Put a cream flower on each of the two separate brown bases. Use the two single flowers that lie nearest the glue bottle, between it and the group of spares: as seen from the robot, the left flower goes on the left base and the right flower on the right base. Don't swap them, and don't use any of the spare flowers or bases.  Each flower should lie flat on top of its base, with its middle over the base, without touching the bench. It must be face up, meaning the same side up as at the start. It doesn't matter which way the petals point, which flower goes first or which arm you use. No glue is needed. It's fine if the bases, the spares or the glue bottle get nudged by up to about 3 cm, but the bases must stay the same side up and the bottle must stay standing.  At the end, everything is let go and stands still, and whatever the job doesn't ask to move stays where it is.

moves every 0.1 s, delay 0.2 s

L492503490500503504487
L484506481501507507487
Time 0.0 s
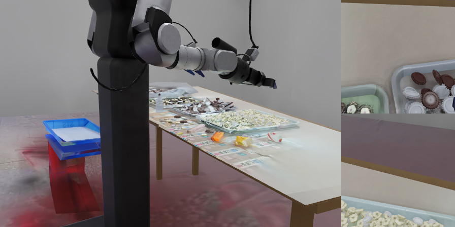C513 R592537536573528563565502424104e490498451 L538536628576556533539501408104e428502574

L476508469502514513479e473491526
L470510462503519519485e474488538
L470508463503522521478
L474507464503522521485
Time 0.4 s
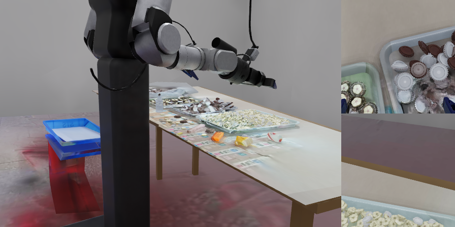C513 R592537536573528563565502424104e490498451 L530539619571566524525507404083e423501579

L476505469504521521478
L477505468503521521485
L477506470503521520478
L477506469503522520485
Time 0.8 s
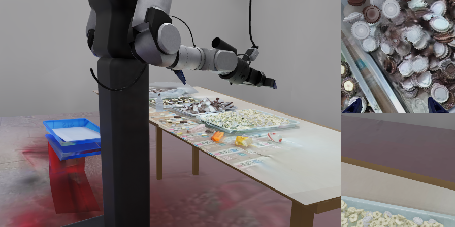C513 R592537536573528563565502424104e490498451 L517543603548588506487514402053e424497593

L475508468502522521482
L474509468503521521489e532492524
L472511467503520520494e530488527
L470512467503519519500
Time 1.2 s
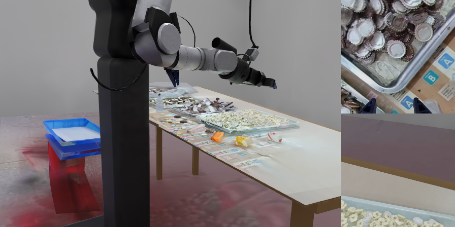C513 R592537536573528563565502424104e490498451 L506546590520598499455508411030e435495602

L478510474502513513500
L485507485502508507500e517490513
L492504492501503503500e507495507
L497501498
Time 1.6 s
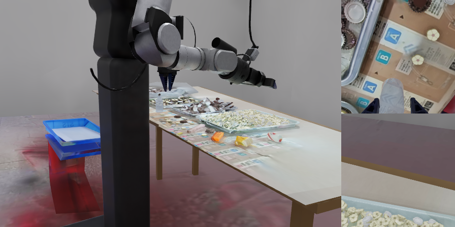C513 R592537536573528563565502424104e490498451 L497550579501600499438500422030e444491610

hold
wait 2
L497510497500502500500
L494519494500503500500
L490531492500505501500e496496505
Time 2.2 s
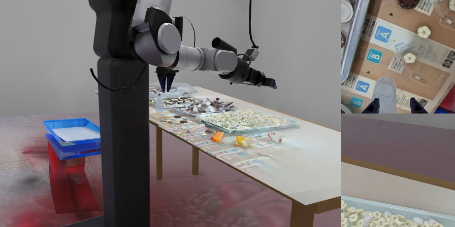C513 R592537536573528563565502424104e490498451 L496552578501600500436501423030e445490611

L490537492500507501500e498496506
L492530497501505501500
L495521498
L498511498
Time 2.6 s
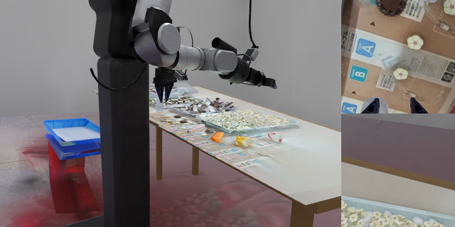C513 R592537536573528563565502424104e490498451 L493564576500600500431500428030e444490612

L499504499
Le502497503
hold
hold
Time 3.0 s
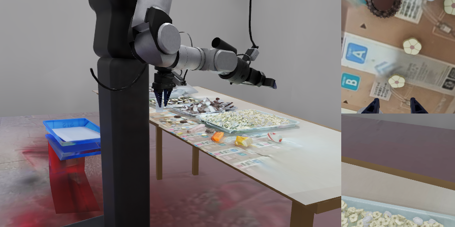C513 R592537536573528563565502424104e490498451 L493567575500600500431500428030e443490611

hold
hold
L498508500
L497515500
L497517501
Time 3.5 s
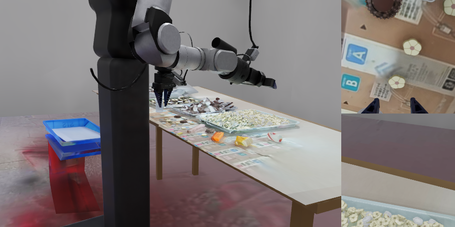C513 R592537536573528563565502424104e490498451 L493568575500600500431500428030e444490611

L499514500
L499511500
L499508499
L499506499
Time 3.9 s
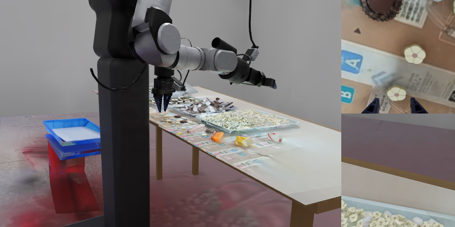C513 R592537536573528563565502424104e490498451 L492573576500600500431500428030e443490611

L500504499
L500502499499501500480e502498502
L500501499499501500480
L500501501500501500489
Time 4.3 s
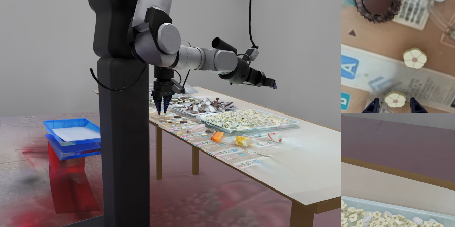C513 R592537536573528563565502424104e490498451 L492575575500600500431500428022e443491610

L500500500500500500493
L500500500500500500493
L500500500500500500493
L502490499
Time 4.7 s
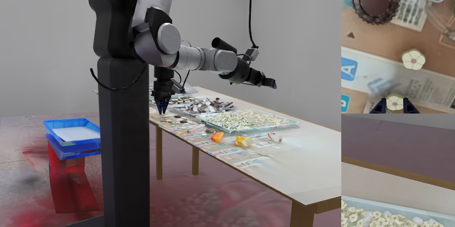C513 R592537536573528563565502424104e490498451 L492575576500600500430500428017e444490611

L503480497
L518472488
L529470479
L537481473
L535494475e541500485
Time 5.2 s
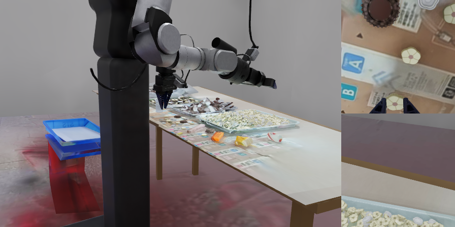C513 R592537536573528563565502424104e490498451 L498566571499600500431499428017e450490609

L524503483e533497490
L517505490
L507504496
L503501498
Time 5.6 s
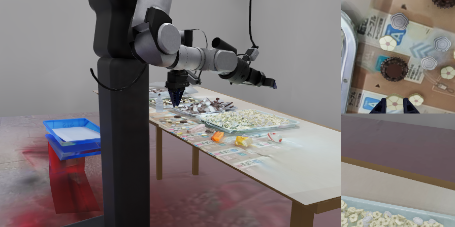C513 R592537536573528563565502424104e490498451 L508565564500600500431500428017e462491605

hold
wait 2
L500509499
L500518498
L499519499
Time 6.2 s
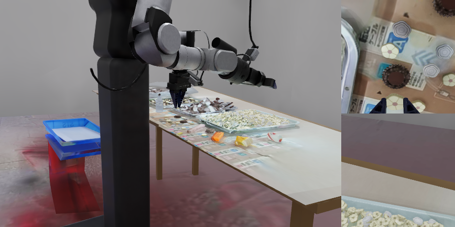C513 R592537536573528563565502424104e490498451 L509566563500600499430500428017e463491603

L499514500
L499509500
L499507499e504498502
L500504499500500500514e505497503
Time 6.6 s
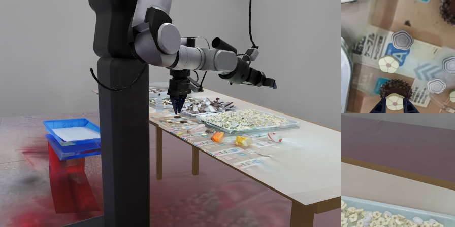C513 R592537536573528563565502424104e490498451 L509573563500600500431500428017e463492602

L500501502501500500512
L500500501501500500508
hold
hold
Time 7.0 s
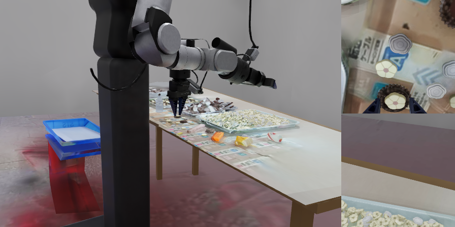C513 R592537536573528563565502424104e490498451 L509574562500600500430500428028e464491603

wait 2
L496493502
L491486503
L479487505
L470492506
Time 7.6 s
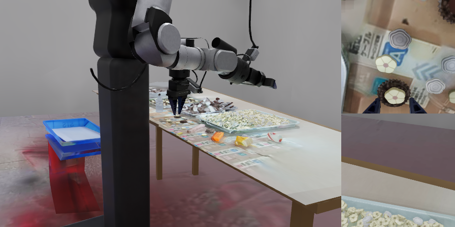C513 R592537536573528563565502424104e490498451 L507571563500600501430501428028e462491604

L472498506
L480499503
L490499502e496495509
L497500500e502495506
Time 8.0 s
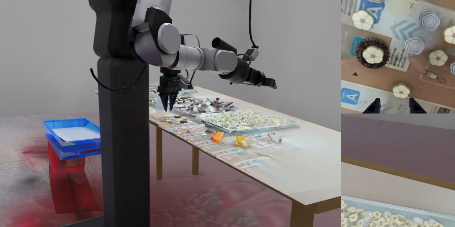C513 R592537536573528563565502424104e490498451 L498569566500600501430500428028e456490608

hold
hold
hold
hold
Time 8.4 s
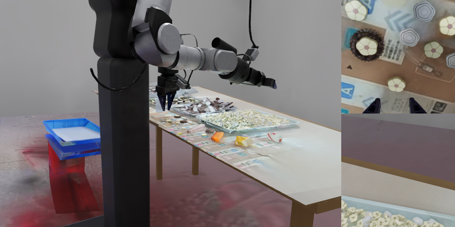C513 R592537536573528563565502424104e490498451 L497569566500600500430500428028e455489610

L499507500
L499514500
L499514500
L499511500
L500508500
L499506500
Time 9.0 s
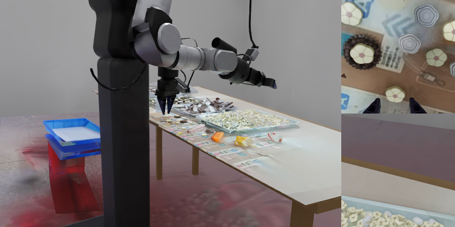C513 R592537536573528563565502424104e490498451 L497574566500600500430500428028e455490609

L500503500500500500482
L499501500500500500482
L499500499499500500489
L499501499499500500494
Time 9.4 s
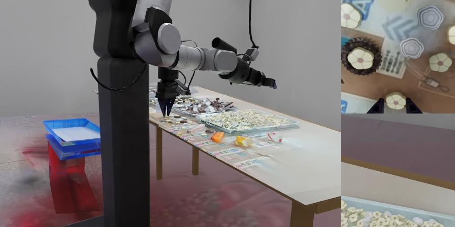C513 R592537536573528563565502424104e490498451 L497575566500600500431501428017e455490609

L499501500500500500494
L499500500500500500494
hold
L502488496
L505475492
L522471472
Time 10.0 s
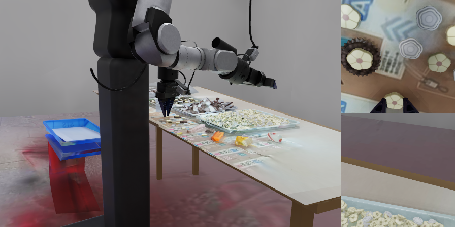C513 R592537536573528563565502424104e490498451 L496574566499600500431500428017e457490607

L533474455
L536485449
L533496456e545496464
L523503469e535491475
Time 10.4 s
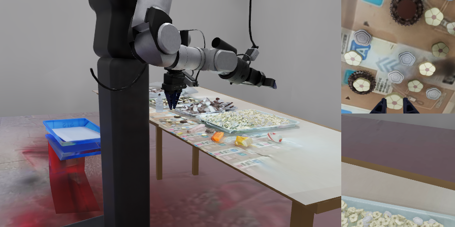C513 R592537536573528563565502424104e490498451 L505565552500600499431500428017e466491601

L517505481
L507505493
L502502498
hold
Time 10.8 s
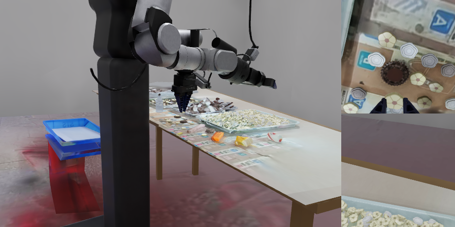C513 R592537536573528563565502424104e490498451 L514565540500600499431500428017e478490590

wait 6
L500509500
L501518500
L499518501
L499513500e505497500
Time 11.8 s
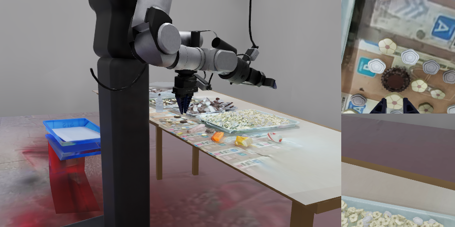C513 R592537536573528563565502424104e490498451 L515568540501600500431500428017e478490590

L500509500e507495501
L501506502
L500503501501500501514
L500501500500500501512
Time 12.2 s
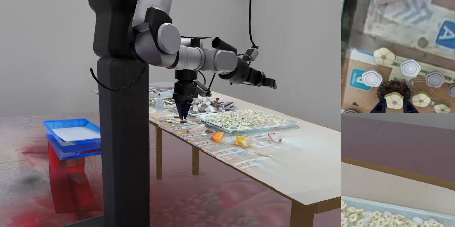C513 R592537536573528563565502424104e490498451 L514573540500600500430500428017e479489589

L500500499500500500508
hold
hold
hold
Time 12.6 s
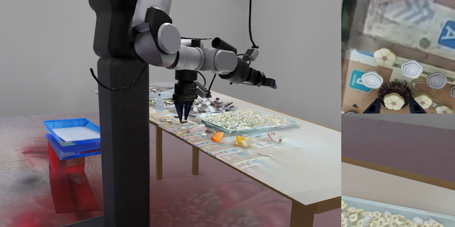C513 R592537536573528563565502424104e490498451 L514574540500600500430500428028e479489589

hold
L500489500
L500478500
L502466500
L502460500
L503467499e516482511
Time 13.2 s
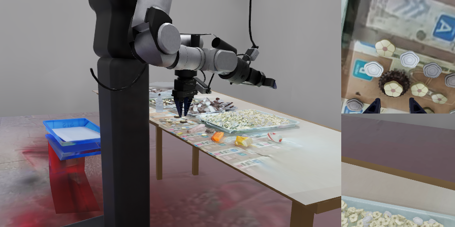C513 R592537536573528563565502424104e490498451 L514566541499600500431500428028e481487591

L502478499e518480511
L502490502
L501497500
hold
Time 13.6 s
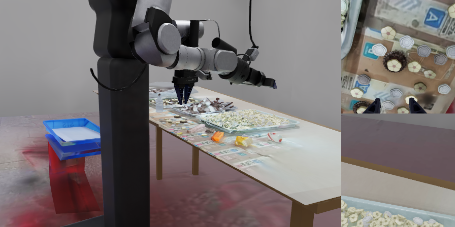C513 R592537536573528563565502424104e490498451 L514556540500600500431500428028e485482594

hold
hold
hold
hold
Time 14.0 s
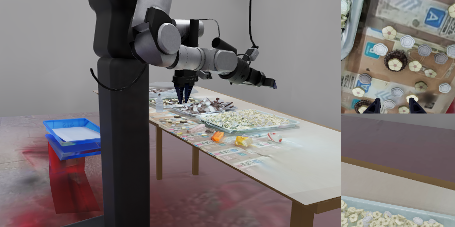C513 R592537536573528563565502424104e490498451 L514556540500600500430500428028e485482594

hold
hold
hold
hold
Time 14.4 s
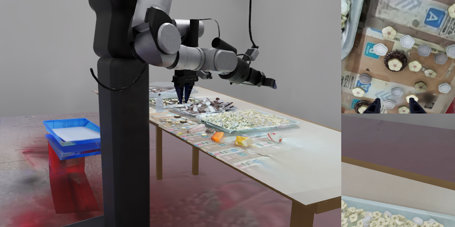C513 R592537536573528563565502424104e490498451 L514556540500600500430500428028e485482594

hold
hold
hold
hold
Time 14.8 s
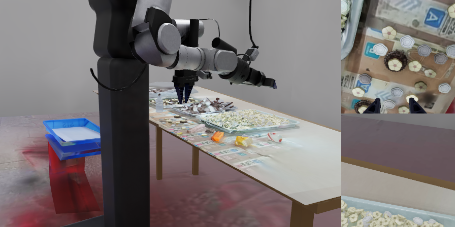C513 R592537536573528563565502424104e490498451 L514556540500600500431500428028e485482594

done
